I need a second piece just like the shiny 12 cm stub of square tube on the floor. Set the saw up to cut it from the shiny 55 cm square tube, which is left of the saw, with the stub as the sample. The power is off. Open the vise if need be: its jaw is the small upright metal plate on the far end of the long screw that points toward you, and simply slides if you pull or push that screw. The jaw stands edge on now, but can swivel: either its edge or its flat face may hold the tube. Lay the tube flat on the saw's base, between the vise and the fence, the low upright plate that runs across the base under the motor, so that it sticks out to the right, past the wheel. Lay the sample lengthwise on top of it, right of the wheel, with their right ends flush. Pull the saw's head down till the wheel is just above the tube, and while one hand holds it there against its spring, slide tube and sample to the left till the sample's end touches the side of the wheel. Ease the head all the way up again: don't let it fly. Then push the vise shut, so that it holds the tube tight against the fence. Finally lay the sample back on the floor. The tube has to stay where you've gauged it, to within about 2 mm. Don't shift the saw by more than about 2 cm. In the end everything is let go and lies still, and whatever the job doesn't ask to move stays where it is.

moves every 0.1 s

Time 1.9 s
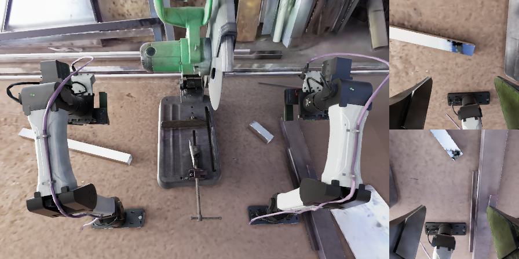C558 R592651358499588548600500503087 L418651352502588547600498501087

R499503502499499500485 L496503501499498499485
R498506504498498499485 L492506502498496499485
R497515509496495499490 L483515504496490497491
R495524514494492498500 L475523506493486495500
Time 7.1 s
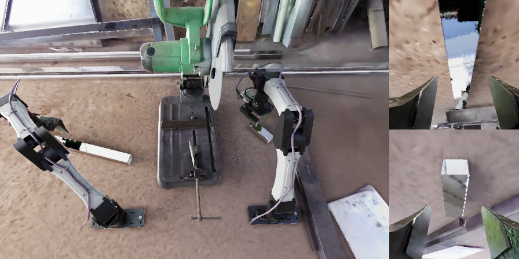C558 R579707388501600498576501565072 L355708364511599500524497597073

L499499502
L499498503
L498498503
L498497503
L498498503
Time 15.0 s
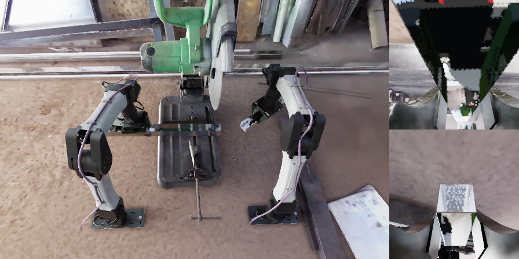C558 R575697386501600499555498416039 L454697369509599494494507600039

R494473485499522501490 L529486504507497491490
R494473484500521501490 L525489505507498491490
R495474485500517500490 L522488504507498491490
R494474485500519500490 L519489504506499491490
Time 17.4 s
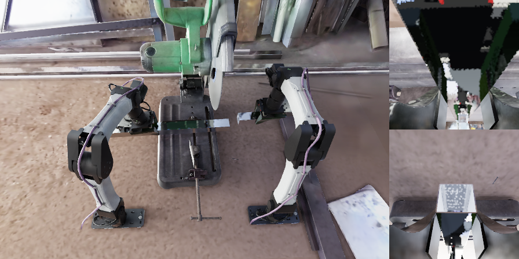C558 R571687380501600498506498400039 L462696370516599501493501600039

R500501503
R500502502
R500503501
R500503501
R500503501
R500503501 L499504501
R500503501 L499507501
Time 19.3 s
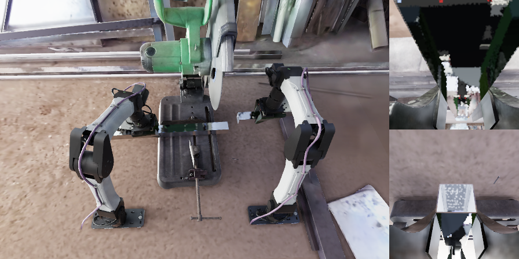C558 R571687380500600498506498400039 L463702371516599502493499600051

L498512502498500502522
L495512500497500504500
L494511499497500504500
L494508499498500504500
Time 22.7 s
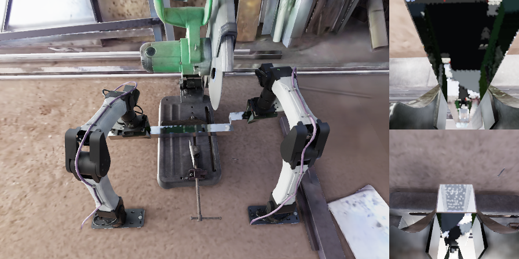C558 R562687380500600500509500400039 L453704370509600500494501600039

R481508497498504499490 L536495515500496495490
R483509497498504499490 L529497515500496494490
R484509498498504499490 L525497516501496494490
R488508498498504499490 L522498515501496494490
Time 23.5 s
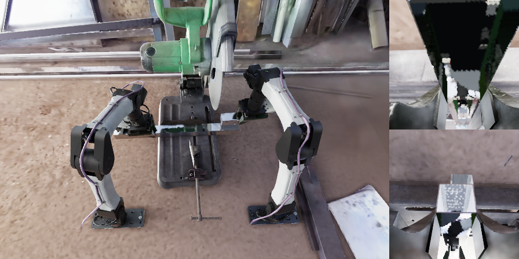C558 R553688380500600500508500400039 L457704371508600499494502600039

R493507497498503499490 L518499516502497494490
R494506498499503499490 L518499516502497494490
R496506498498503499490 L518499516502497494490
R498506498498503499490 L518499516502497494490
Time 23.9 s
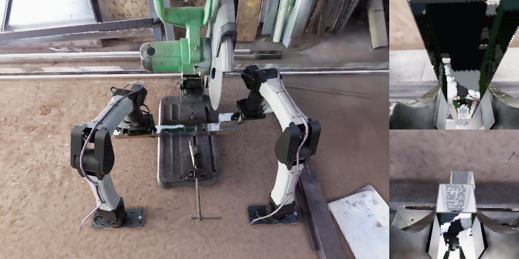C558 R551689380500600500508500400039 L457704371508600498494502600039

R499506498498502499490 L518499516502497494490
R500505498 L518499516502497494490
R500504497 L516498514502497494490
R499504497 L513498511502497494490
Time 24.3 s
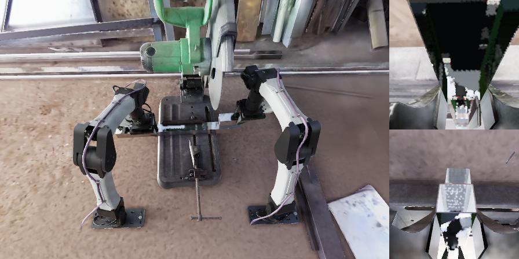C558 R551689380500600500508500400039 L459705373509600498494503600039

R500504497 L510498508502497495490
R500504497 L510498508502497495490
R501503498 L509498508502497495490
L508498508502497496490
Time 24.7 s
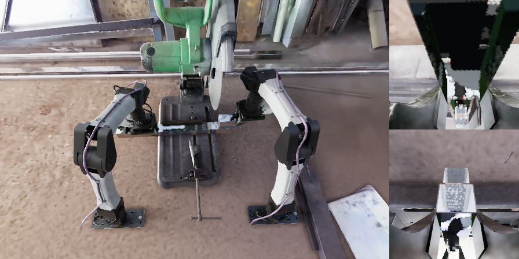C558 R551690379501600498506498400039 L460705373510599497493503600039

L507498508502498496490
L506498508502498496490
L505499508503498497490
L504499508503498498490
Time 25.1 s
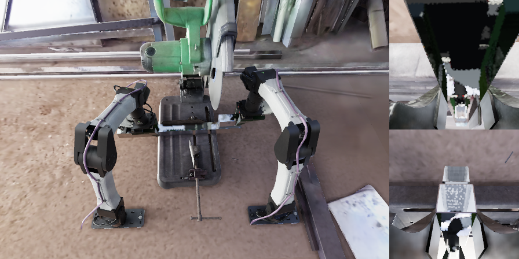C558 R551690379501600498506498400039 L461705373512599497493504600039

L503499508503498498490
L501499508503498498490
L500499508503498499490
L500499508503498499490
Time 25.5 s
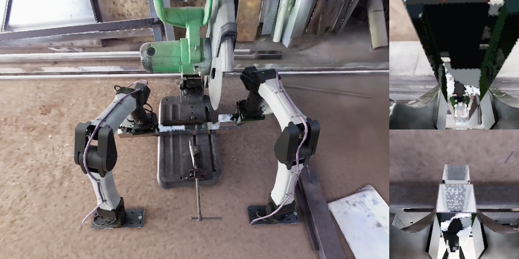C558 R551690379501600498506498400039 L462705373512599497493504600039

L500499507503498499490
L500499507503498499490
L500499507503498499490
L500499508503498499490
L500499507503498499490
L500499507503498499490
L500499504502499500490
L500500501500500500490
L500500501500500500540
L500500501500500500540
L498500500500501501536
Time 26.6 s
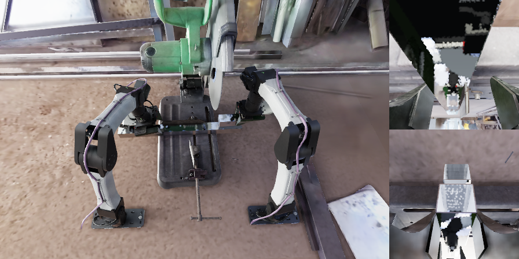C558 R551690379501600498506498400039 L465702378520598503488499599077

L487509486495505508500
L484511482494506509500
L484511483495506509500
L485511483494506509500
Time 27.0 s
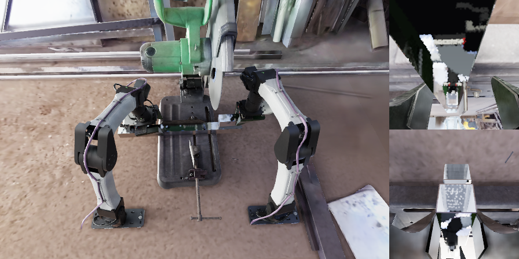C558 R551690379501600498506498400039 L465702378520598503489499599079

R498501500 L484505483494505508500
R497501500 L485498484494504507500
R494502500 L486483486497503506500
R491503500 L487469489501503505500
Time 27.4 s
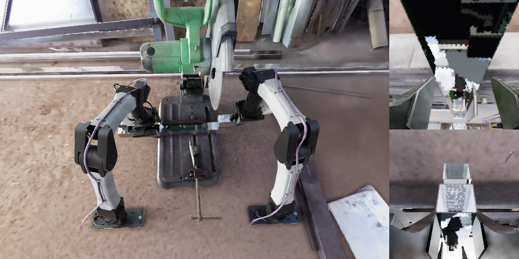C558 R550690379501600498507498400039 L463702374515599498493503600079

R490504500500501501490 L485459492508506506500
R490505500 L483454491513508507500
R493507501 L481452490519510508500
R495508502 L481453491523512509500
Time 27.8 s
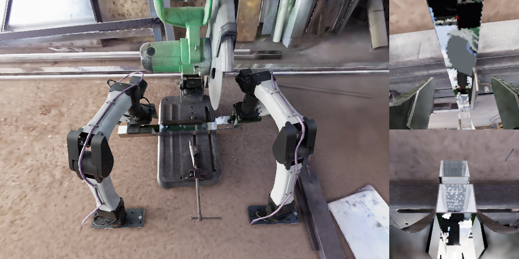C558 R548693378501600497508497400039 L460691373510599508500492600079

R497508503 L480460491524513510500
R497507504502502501490 L480468494524513511500
R498504504502502501490 L482470499526514512500
R498502504502502501490 L484468502527514511500
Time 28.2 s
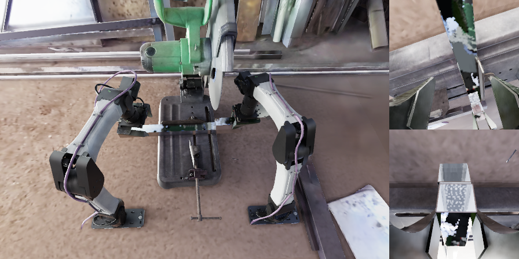C558 R548695378501600496507496400039 L455683368503597525514475596079

R498501503 L485465503529514511500
R498500503 L485463504529514511500
R499500503 L485463505530514511500
R499500503 L486462506530514511500
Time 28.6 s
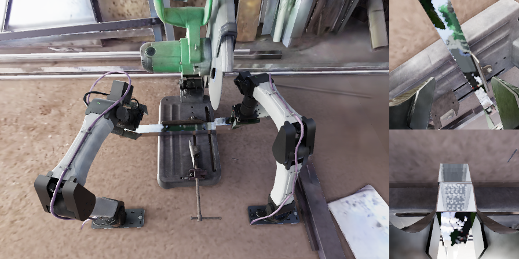C558 R547695378500600496507496400039 L451675366500589545530457585079

R499500503 L487461507530514511500
R499500503 L487457508531514511500
R499500503502501501528 L489453510531514511500
R499500502502501501528 L490449511532513511500
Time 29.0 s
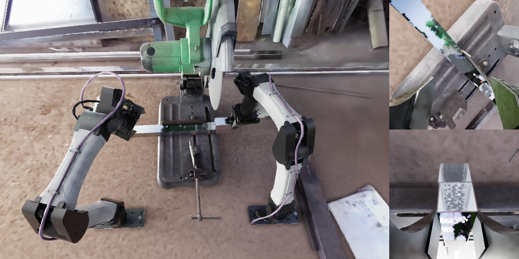C558 R547696379500600497506497400052 L449666364501577564547443568079

R499500501502500500525 L490446512532513510500
R500495500 L490445512532512510500
R500494499 L491443511532512510500
R501494498 L494442510532514509500
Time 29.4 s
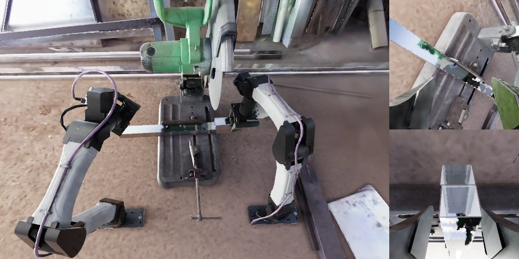C558 R547697379500600498505498400065 L446655366503561579560436548079

R501494498 L495441509532515509500
R501494498 L496440508533515509500
R503494498 L499439506533516509500
R505495498500499501500 L500437505534517509500
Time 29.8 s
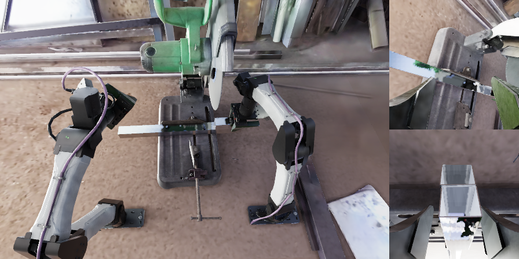C558 R547697379500600498505498400065 L444644367509544589571434525079

R509495499 L500435504534517508500
R514497499 L501435503535517509500
R517498498499499502500 L506435504535517509500
R521499498 L509434505536518510500
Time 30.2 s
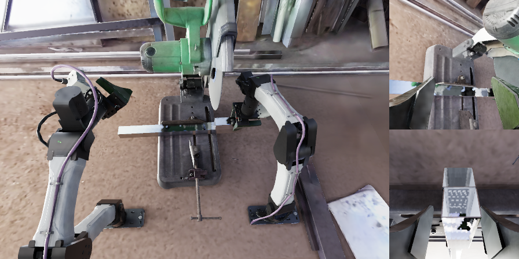C558 R549696380499600499505499400065 L443633369519525595577436501079

R522501497499499503500 L512433507536518510500
R521503497499498503500 L513434508536517510500
R520503498499498504500 L515435510536517511500
R519503500500497504500 L515434510536517511500
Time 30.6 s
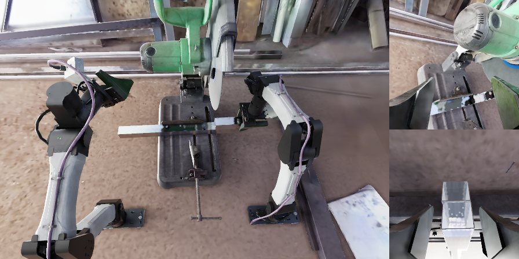C558 R556696379497600497504497400065 L446623374533506594580445476079

R518503501501497504500 L514430508538516511500
R517504500501497503500 L513425505539516511500
R513506500501497503500 L514420502541516511500
R509508501501498503500 L513419500541516511500
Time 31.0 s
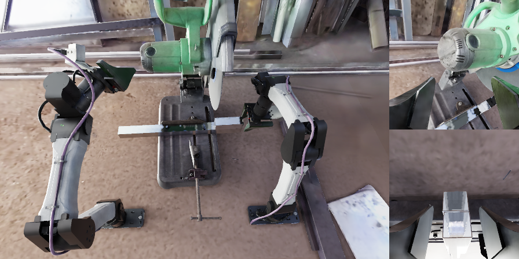C558 R561697379496600497505497400065 L449613380547489588578459453079

R505510501501498502500 L514422499541516511500
R503511501 L514426497540515511500
R502509501 L519430499539515511500
R502507501 L523432500538514511500
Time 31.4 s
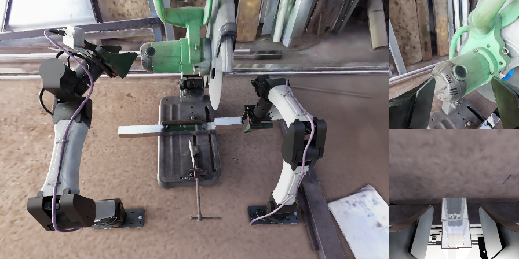C558 R561700379495600497505497400065 L453600387561473575572479434079

R502504502 L528437503537513511500
R502502501 L531444502534512510500
R503502501 L529452499530511508500
R503502500 L523458497527508507500
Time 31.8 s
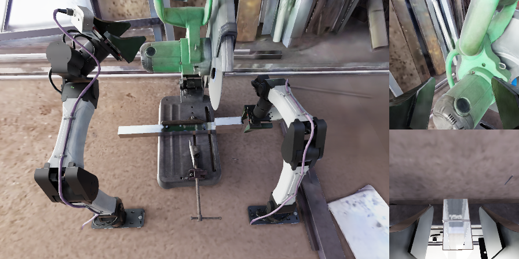C558 R561701380495600497505498400065 L461591394572464559563501423079

R503502500 L518463495524506505500
R502501500 L515466494521505504500
L513469493519504503500
L510472493516503503500
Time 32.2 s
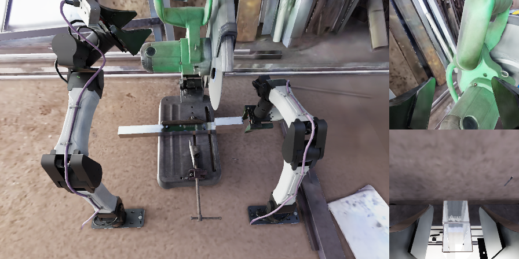C558 R562701380494600498506498400065 L465586397577461550559512420079

L508475492515502502500
L507477492514502502500
L507478492513502501500
L507479493513502501500
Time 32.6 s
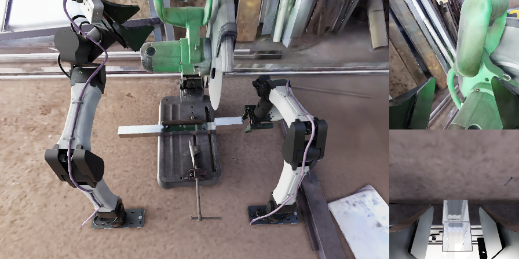C558 R562701380494600498506498400065 L467584399579460546556518419079

L507479493512502501500
L505480491511501501500
L503482489510501500500
L501483488509500500500
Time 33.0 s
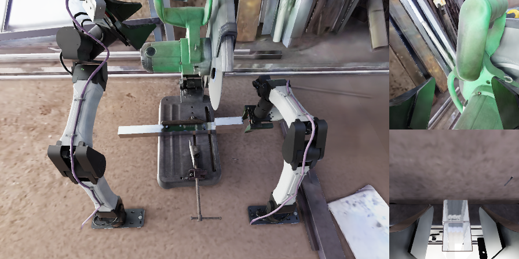C558 R562701380494600498506498400065 L469583400580459544555521419079

L501483489508500500500
L501484489508500500500
L501484489508500500500
L500487491507500500500
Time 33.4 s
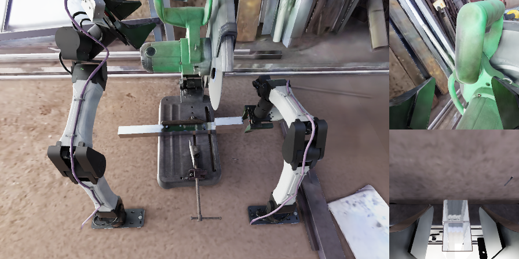C558 R562701380494600498506498400065 L469581398580458542555524420079

L500490493505500500500
L500493495503500500500
L500496497
L500498498
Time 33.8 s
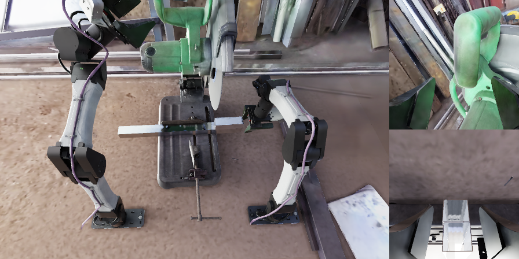C558 R562701380494600498506498400065 L469579397580457541555527421079

hold
hold
R501500500500500500460 L504497501
R501500500500500500460 L508495503
R500500500500500500460 L517491509
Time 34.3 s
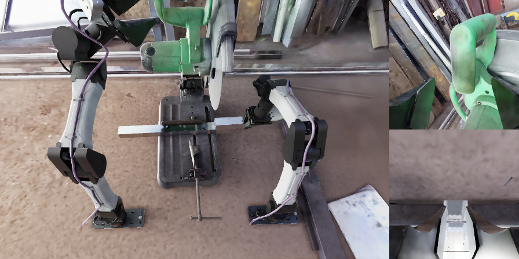C558 R562701380494600498506498400023 L471575395581455537554531421079

R500500500500500500473 L524495520496499499500
R500500500500500500480 L525500528493498499500
L523505534490496499500
L514508533489495499500
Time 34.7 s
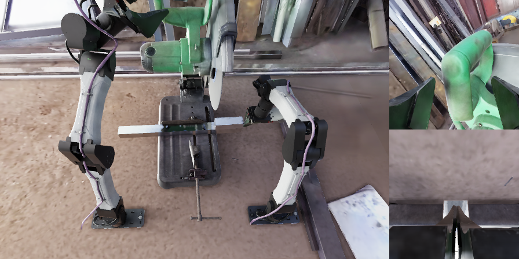C558 R562701380494600498506498400000 L480569396582454533551535421079

L508510529490495499500
L502514525490495499500
L499514522491496499500
L498514519491496499500
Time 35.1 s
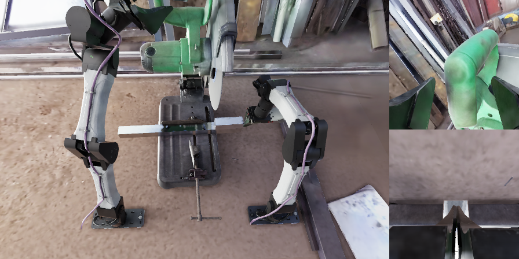C558 R562701380494600498506498400000 L482570399582455536552532421079

L498512517492497499500
L498511516493497498460
L498510515494497498460
L499510514495498499460
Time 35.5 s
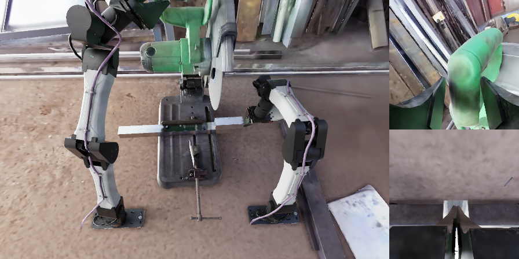C558 R562701380494600498506498400000 L481570400581455538554531422049

L500511511495499500460
L500510511495499499460
L500509511495499499460
L500511505497499499490
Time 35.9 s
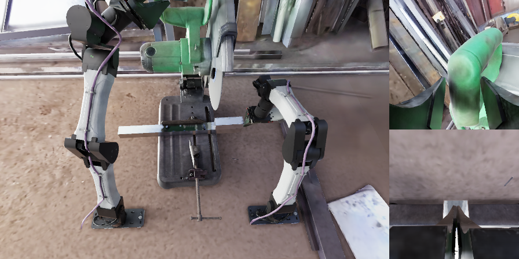C558 R562701380494600498506498400000 L481570400581455538554531422049

L500512500498499499490
L501514489501499500490
L501516478503500502490
L502519469505502504490
